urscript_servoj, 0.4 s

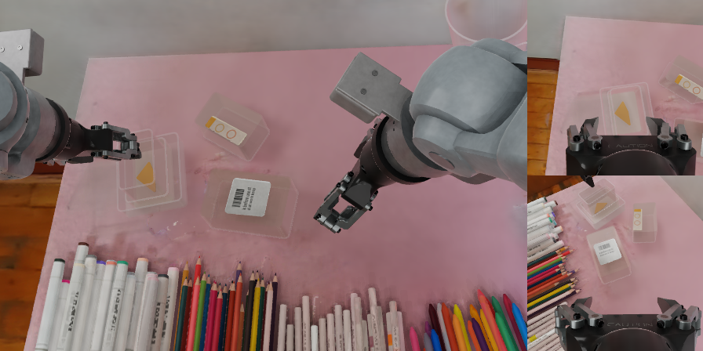R joints 17 45 -88 91 68 -23 -15, 444 -87 125, 13 48 -87, 90 -43 -10, 92. L joints -17 -46 85 -93 -135 14 -49, 490 210 108, 27 2 -96, 8 -100 0, 68. Camera 145 -205 871, 37 25 -89, 10 -97 -23
servoj([0.3013, 0.7777, -1.5293, 1.5918, 1.1933, -0.3942, -0.2558]) # right
rq_move(23) # right
servoj([-0.2999, -0.8073, 1.4772, -1.6177, -2.3511, 0.2449, -0.8505]) # left
rq_move(83) # left

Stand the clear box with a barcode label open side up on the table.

servoj([0.2767, 0.9211, -1.5393, 1.5002, 1.1264, -0.3607, -0.2794]) # right
rq_move(21) # right
servoj([-0.3393, -0.7076, 1.5167, -1.6945, -2.2147, 0.3301, -0.7468]) # left
rq_move(84) # left
